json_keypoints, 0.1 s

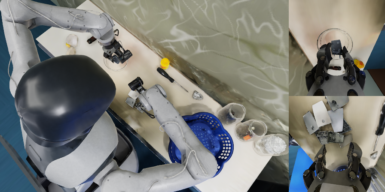R 347 -28 66, 13 20 -97, 99 -11 11, 70. L 364 258 101, 0 -21 -98, -100 -1 0, 31. Camera 125 -229 1137, 19 21 -96, 73 -68 0
{"right": {"points": [331.9, -52.0, 183.0, 302.5, -23.2, 61.6, 391.7, -33.5, 71.1]}, "left": {"points": [363.5, 283.2, 217.9, 337.9, 257.7, 100.6, 389.2, 258.4, 100.5]}}

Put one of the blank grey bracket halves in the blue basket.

{"right": {"points": [331.9, -52.0, 182.9, 302.1, -23.0, 61.5, 391.8, -33.4, 71.0]}, "left": {"points": [364.2, 283.7, 217.7, 354.7, 258.3, 100.4, 374.7, 258.6, 100.4]}}
